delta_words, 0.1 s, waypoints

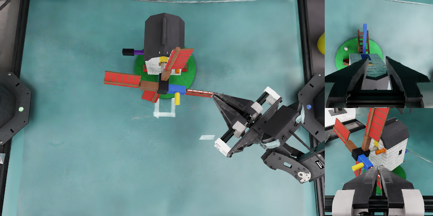R 102 568 147, -70 17 69, 70 0 71, 0. L -13 549 383, 26 94 21, 95 -29 9, 25. Camera 786, -2 98 22, 100 2 0

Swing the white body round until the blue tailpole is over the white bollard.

R right 0 tipaway 0 L right 8 down 32 away 10 tipnear 3 cw 2 tipleft 4 open 1
